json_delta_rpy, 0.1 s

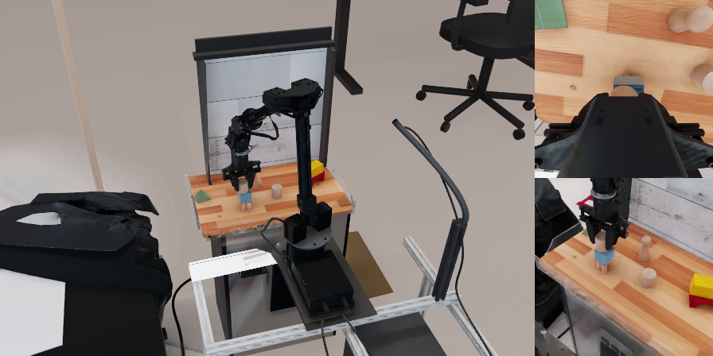R 260 77 76, -1 0 -100, 12 -99 0, 28. Camera -748 310 839, 78 -23 -59, -28 -96 0

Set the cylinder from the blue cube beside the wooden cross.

{"arm": {"position": {"x": 0.2, "y": 0.1, "z": 2.9}, "rotation": {"roll": 0.0, "pitch": -0.2, "yaw": 0.0}, "grip": 0.33}}
